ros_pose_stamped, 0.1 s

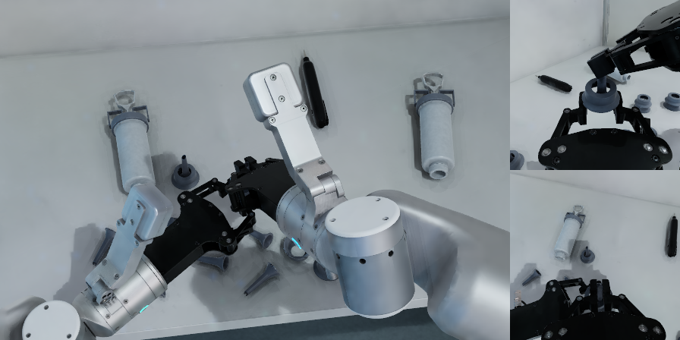R 573 38 175, 77 35 -53, 41 -91 -1, 6. L 572 43 128, 63 -77 9, -78 -63 0, 28. Camera 110 57 802, 59 -4 -81, -6 -100 0
right_pose: {position: {x: 0.5731, y: 0.0383, z: 0.1748}, orientation: {x: -0.855, y: -0.184, z: -0.473, w: 0.105}}
right_gripper: {position: 0.0056}
left_pose: {position: {x: 0.5722, y: 0.0435, z: 0.1280}, orientation: {x: 0.609, y: -0.289, z: 0.667, w: 0.317}}
left_gripper: {position: 0.0284}

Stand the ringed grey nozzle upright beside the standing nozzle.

right_pose: {position: {x: 0.5730, y: 0.0385, z: 0.1749}, orientation: {x: -0.855, y: -0.184, z: -0.473, w: 0.105}}
right_gripper: {position: 0.0000}
left_pose: {position: {x: 0.5720, y: 0.0424, z: 0.1238}, orientation: {x: 0.609, y: -0.289, z: 0.667, w: 0.318}}
left_gripper: {position: 0.0352}
